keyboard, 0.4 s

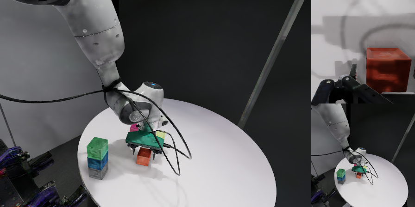R 18 544 518, 0 100 -1, -98 0 18, 88. Camera 573, 6 46 88, 99 -13 0

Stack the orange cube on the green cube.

-
